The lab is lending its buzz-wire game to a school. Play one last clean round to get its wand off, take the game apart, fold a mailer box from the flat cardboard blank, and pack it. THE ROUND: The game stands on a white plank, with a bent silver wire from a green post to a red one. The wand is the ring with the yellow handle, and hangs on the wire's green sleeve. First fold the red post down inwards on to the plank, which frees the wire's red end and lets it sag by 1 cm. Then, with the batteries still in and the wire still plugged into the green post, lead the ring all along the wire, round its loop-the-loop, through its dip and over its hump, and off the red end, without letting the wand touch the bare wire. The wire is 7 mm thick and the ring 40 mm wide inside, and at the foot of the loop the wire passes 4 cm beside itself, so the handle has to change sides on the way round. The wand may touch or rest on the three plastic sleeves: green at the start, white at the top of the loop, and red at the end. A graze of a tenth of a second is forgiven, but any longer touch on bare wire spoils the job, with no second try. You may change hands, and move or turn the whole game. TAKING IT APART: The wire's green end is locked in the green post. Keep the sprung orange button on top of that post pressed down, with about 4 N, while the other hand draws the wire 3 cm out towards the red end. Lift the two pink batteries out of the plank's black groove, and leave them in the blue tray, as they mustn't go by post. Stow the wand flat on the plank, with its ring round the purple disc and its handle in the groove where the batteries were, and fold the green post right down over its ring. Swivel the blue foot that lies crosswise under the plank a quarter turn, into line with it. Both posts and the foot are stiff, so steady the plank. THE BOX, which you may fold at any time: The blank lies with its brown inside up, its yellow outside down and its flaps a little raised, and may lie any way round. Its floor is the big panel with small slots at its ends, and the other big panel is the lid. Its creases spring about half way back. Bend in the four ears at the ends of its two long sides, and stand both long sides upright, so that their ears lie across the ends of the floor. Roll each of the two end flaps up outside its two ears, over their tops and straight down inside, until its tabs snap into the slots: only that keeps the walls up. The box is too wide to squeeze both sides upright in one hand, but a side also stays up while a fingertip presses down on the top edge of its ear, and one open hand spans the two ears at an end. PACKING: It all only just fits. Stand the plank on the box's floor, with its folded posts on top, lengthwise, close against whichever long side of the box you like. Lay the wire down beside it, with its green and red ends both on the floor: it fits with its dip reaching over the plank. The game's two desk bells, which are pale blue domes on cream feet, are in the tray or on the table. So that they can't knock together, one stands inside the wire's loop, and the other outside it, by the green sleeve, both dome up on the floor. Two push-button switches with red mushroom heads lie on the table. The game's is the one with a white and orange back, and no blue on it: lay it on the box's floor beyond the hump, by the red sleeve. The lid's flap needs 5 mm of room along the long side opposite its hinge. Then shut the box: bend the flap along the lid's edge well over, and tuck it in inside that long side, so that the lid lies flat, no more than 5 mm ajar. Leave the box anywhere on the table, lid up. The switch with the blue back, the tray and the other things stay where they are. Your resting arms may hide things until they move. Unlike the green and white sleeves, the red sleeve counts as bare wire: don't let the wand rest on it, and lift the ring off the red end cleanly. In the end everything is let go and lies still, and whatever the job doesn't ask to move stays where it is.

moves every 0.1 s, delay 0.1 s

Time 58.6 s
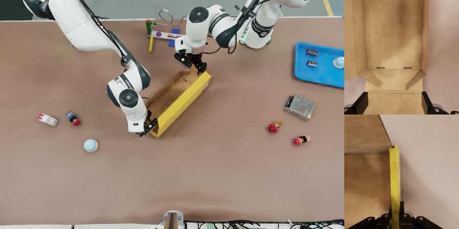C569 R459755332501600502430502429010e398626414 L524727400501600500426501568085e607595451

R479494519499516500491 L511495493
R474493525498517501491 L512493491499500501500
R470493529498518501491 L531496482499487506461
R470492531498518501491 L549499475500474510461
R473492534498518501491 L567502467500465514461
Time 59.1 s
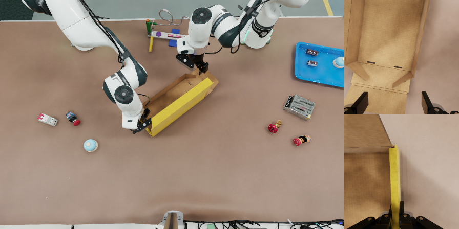C569 R454755338502600502418503443010e397621417 L528728398497600503420496559070e609594453

R475492534498517501491 L579502464500461515476
R477492535498517501491 L582502465499460515492
R478492535498517501491 L580501467499460515500
R478492534498518501491 L574502470500461515500
R479492534498518500491 L569504472501463515500
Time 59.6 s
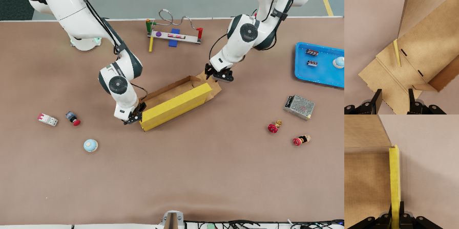C569 R449755349501600503408502461010e395615423 L554733386475597502404475510046e616592457

R480492535497518500491 L548500481500475510500
R481492535497517500491 L529497488498486505500
R483492536497517500491 L512492493497495502500
R484491536498517500491 L504490495496498501500
R486497532498515501491 L503490496496500500500
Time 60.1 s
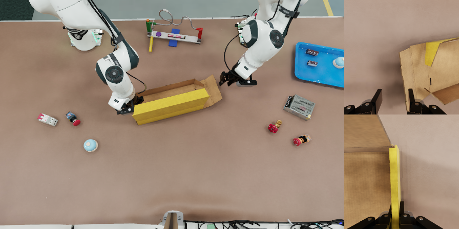C569 R445755360502600502402502480010e393610428 L565735382467594499406467488046e618591458

R487502527498513501491 L503490496496500500500
R488505518498508501491 L503491498497500500500
R488507513499504501491 L504494500
R488507511 L503497501
R489507510 L502500501
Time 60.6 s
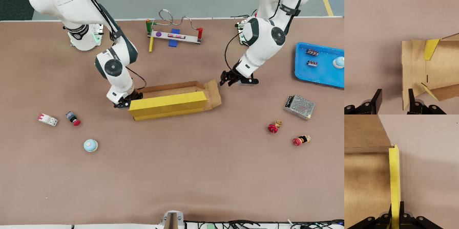C569 R445755364502600501401502488010e393607431 L566733381467594496406467488046e619591460

R489507510
R489507510 L500502500
R489507510 L500502499
R489507510 L500502499
R489507510 L500502499
R489507510 L500502499
R489507510 L499502499
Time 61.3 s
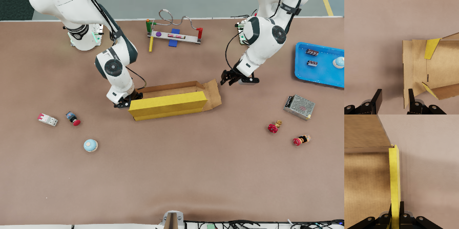C569 R445755364502600501401502488010e393607431 L566733381467594496406467489046e619591461

R489507510 L499502499
R489507510 L499502499
R489507510 L500502499
R489507510 L500502499
R489507510 L500502499
R489507510 L500502499
R489507510 L499501498
R489507510 L499500498
R489507510 L499500498
R489507510 L499499498
R489507510 L499499498
R489507510
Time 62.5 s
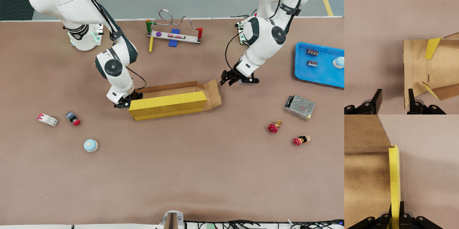C569 R445755364502600501401502488010e393607431 L566733381467594496406467489046e619591460

R489507510
R489507510
R489507510
R489507510
R492510509 L501511499
R495513508500502502491 L502522498
R497514506500502502491 L502530498499500500500
R499516505500502502491 L501535499
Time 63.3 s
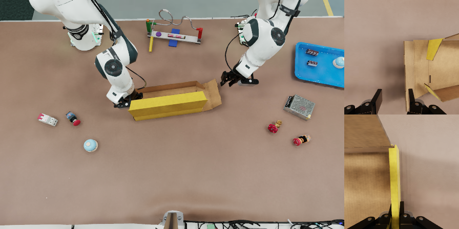C569 R445755364502600501401502488010e393607431 L567737381468595496406468490046e618592457

R499516504500502502491 L499526500
R500516503 L499523500
R501515502 L499517498
R502515501 L499515498
R502515501499501501491 L499512499
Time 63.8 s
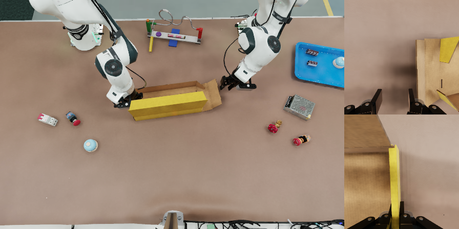C569 R445755364502600501401502489010e393607431 L568746381468595496406468490046e614594448

R502515501 L499511500
R502515501 L499509501
R502515501 L499509502
R501515501 L499509503
R501515501 L499509503
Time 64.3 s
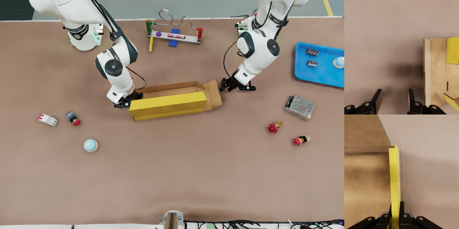C569 R445755364502600501401502489010e393607431 L569750380468595496406468490046e613595444

R501515501 L498506503
R501515501 L496503502
R501515501 L496501502
R501515501 L495499502
R502515501 L496499502
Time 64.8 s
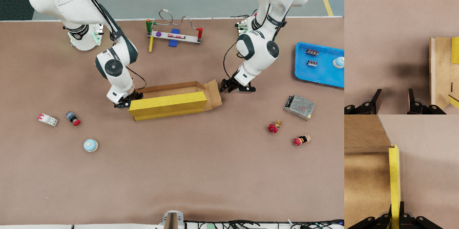C569 R445755364502600501401502489010e393607431 L570752381468595496406468490046e612596442

R501515501 L496499502
R501515501 L496499502
R501515501 L498499502
R501515501
R501515501
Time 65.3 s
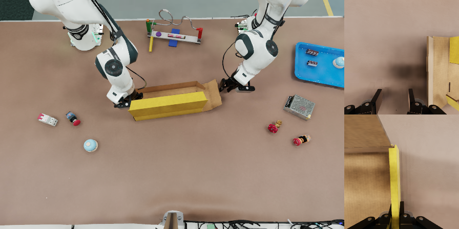C569 R445755364502600501401502489010e393607431 L569752381467594495406467489046e612596442

R501515501
R502515501
R502515501 L492500498501500503500
R501515501 L483501496501500505500
R501515501 L475499494501500510500
R502515501 L469498494500501514500
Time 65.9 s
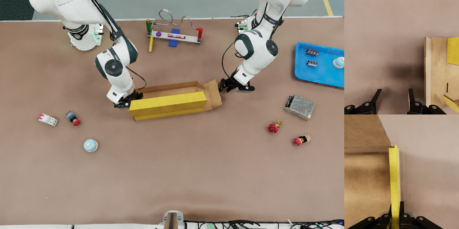C569 R445755364502600501401502489010e393607431 L567751381465594494407465489046e612597442

R502515501 L466496493499501518500
R501515501 L466494492499501521500
R501515501 L465493491499500521500
R501515501 L465492490499500520500
R501515501 L463493491499501516500
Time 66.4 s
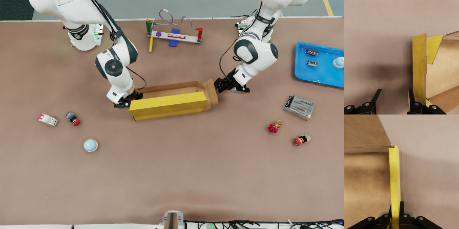C569 R445755364502600501401502489010e393607431 L555749380444583492418444490046e611598438

R501515501 L460494493499501514500
R501515501 L462496493499500509500
R501515501 L465497492500499506500
R501515501 L467498493501499504500
R501515501 L468499493
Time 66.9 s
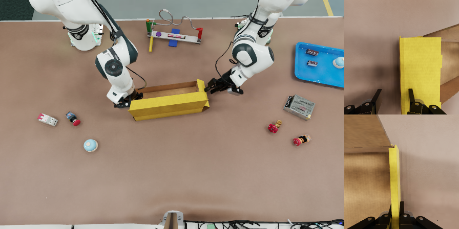C569 R445755364502600501401502489010e393607431 L544747378436576491424435491046e610600435

R501515501 L470501494501500501500
R502515501 L472504495501501500500
R501515501 L473506496502501498500
R501515501 L475507496502500496500
R501515501 L478508496503499492494
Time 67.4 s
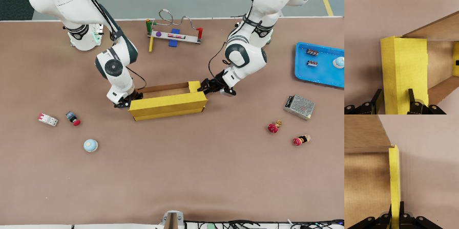C569 R445755364502600501401502489010e393607431 L534747376435576491424435493046e607601434

R501515501 L482509495503498489494
R501515501 L489506497503499483494
R501515501 L495502499503500478500
R501515501 L497504499504500479500
R502515501 L497505500504499483500
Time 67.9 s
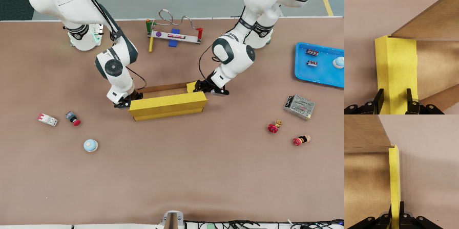C569 R445755364502600501401502489010e393607431 L531748376450586492414449491040e603603434

R502515501 L496510502506500481500
R502515501 L499513502506500478500
R502515501 L501515502506500474500
R502515501 L505516503505500472500
R502515501 L508517502504499471500
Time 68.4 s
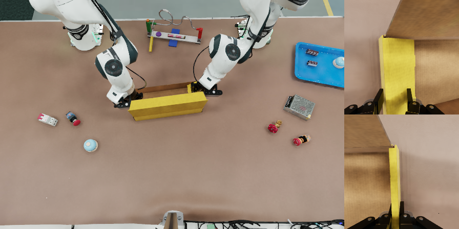C569 R445755364502600501401502489010e393607431 L530750376476597497404476489040e596603437

R502515501 L512516500503499475500
R502515501 L516515498502499478500
R502515501 L516512496501499485500
R502515501 L515509495501499489500
R502515501 L514506494500499493500
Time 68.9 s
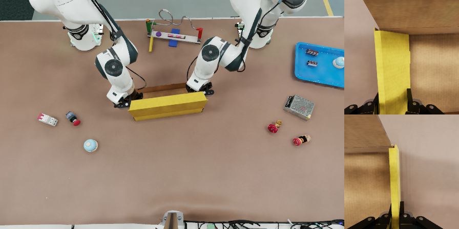C569 R445755364502600501401502489010e393608431 L530753377495600500401495489040e589606440

R502515501 L514504495500499494500
R502515501 L514502495500499494500
R501515501 L513502495500499494500
R501515501 L511502495500499495500
R500515501 L507501496499499497500
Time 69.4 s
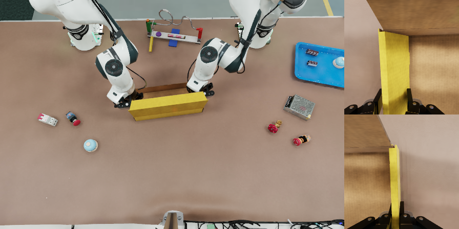C569 R445755364502600501401502489010e393608431 L533754377499600501401499488040e588606440

R500515501 L503501498
R500515501
R500515501
R500515501
R500515501
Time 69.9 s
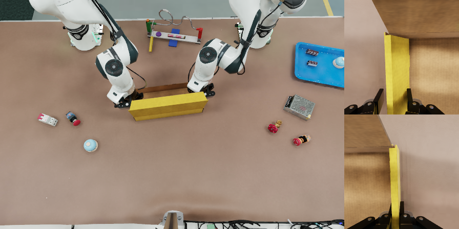C569 R445755364502600501401502489010e393608431 L534754376501600500401501488040e588606440

R500515501 L500500501500501500460
R500515501 L500500501500501500460
R500515501 L500500501500500500460
R499515501 L500500500500500500475
R499515501 L499499500500500500489
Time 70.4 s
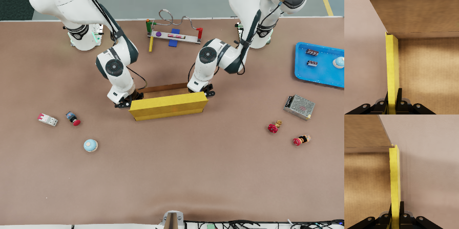C569 R446755364502600501401502488010e393608431 L535754376502600500401502488010e588606440

R498515501 L498499500500500501490
R498515501 L498499500500500501490
R498515501 L498499500500500501490
R498515501 L498499500
R498515501 L498499500
R498515501 L498499500
R498515501 L498499500
R498515501 L498499500
R498515501 L498499500
R498515501 L498499500
R498515501 L498499500
R498515501 L498499500
R498515501 L498499500
R498515501 L498499500
R498515501 L498499500
R499507501 L499500500
R499498500 L501500500
R499498500500501502525 L501500500500500501525
R499498501500501502525 L501500500500500501525
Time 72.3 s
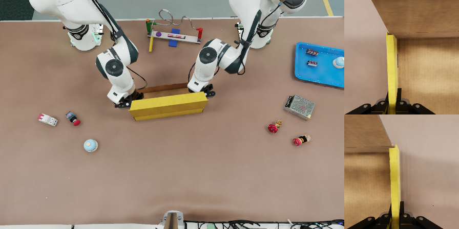C569 R445755364502600501401502488010e393608431 L534754376501600500401501488010e588606440

R500498501500501501525 L501500500500500500525
R499499501499501501513 L503500502501500500515
R498500501 L504501502
R498500501 L504501502
R497500500 L504501503
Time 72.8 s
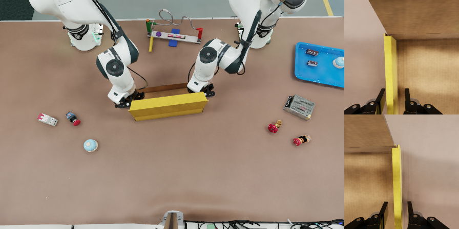C569 R446755364502600501401502489034e394608431 L534754375500600499401500488034e588607440

R497500500 L504501503
R497500500 L503501504
R497500500 L503500503
R497500500 L502500503
R498500501 L501499502
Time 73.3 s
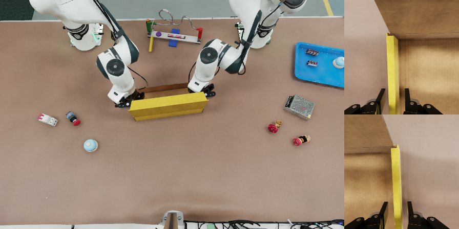C569 R446755364501600501401501490034e394608432 L535755376501600500401501488034e588606440

R497498502 L502497503
R496496503500500502500 L503495504500500499500
R496481502 L502480504
R496466502 L502466503
R492453506 L505453509
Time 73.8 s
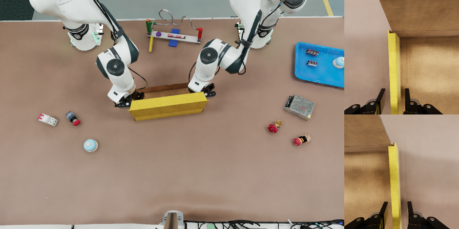C569 R445754364500600501400500490034e393607433 L535754377501600501401501488034e589606440

R487445511 L509446514
R475445527 L520447531498502499500
R464448543 L528450547498503498500
R466444550499499500500 L527461556500510498466
R471438551 L522469558502516499466
